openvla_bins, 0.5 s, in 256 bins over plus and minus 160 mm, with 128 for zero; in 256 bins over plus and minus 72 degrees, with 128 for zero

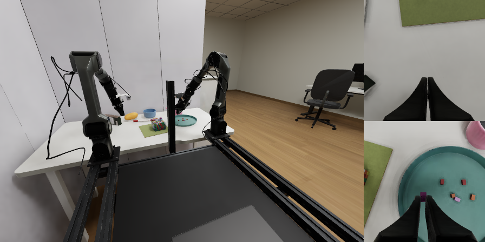R -29 -66 1035, -37 62 69, 73 -27 63, 6. L -392 -47 893, 23 86 46, 42 34 -84, 0. Camera 442, 0 -92 -39

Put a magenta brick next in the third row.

87 138 98 141 118 110 6 128 128 128 128 128 128 0
